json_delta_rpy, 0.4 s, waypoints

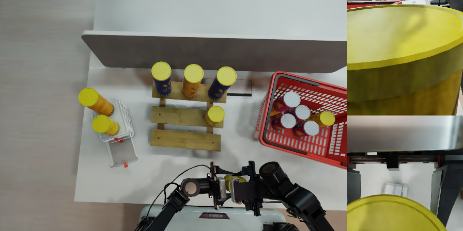R 219 -30 287, -5 54 -84, 100 7 -1, 67. L 219 -35 239, 9 -99 -5, -100 -9 1, 69. Camera 315 193 1079, 19 1 -98, 4 -100 -1

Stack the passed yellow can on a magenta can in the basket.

{"right": {"position": {"x": -0.3, "y": -0.2, "z": -0.9}, "rotation": {"roll": -0.1, "pitch": 0.2, "yaw": 0.0}, "grip": 0.29}, "left": {"position": {"x": -0.6, "y": -0.5, "z": 2.5}, "rotation": {"roll": -0.4, "pitch": -0.4, "yaw": -0.3}, "grip": 1.00}}
